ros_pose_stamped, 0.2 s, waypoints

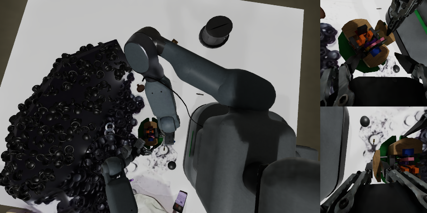R 203 -27 191, 0 26 -97, 98 20 5, 22. L 292 25 201, -49 -42 -76, -85 43 32, 91. Camera 246 -89 1187, 2 -12 -99, -99 -16 0
right_pose: {position: {x: 0.2032, y: -0.0273, z: 0.1912}, orientation: {x: -0.625, y: -0.770, z: -0.101, w: 0.085}}
right_gripper: {position: 0.0225}
left_pose: {position: {x: 0.2918, y: 0.0247, z: 0.2014}, orientation: {x: 0.535, y: -0.771, z: 0.033, w: 0.343}}
left_gripper: {position: 0.0914}

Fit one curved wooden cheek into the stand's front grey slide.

right_pose: {position: {x: 0.2049, y: -0.0275, z: 0.1910}, orientation: {x: -0.624, y: -0.770, z: -0.102, w: 0.083}}
right_gripper: {position: 0.0000}
left_pose: {position: {x: 0.2917, y: 0.0246, z: 0.2014}, orientation: {x: 0.535, y: -0.771, z: 0.034, w: 0.345}}
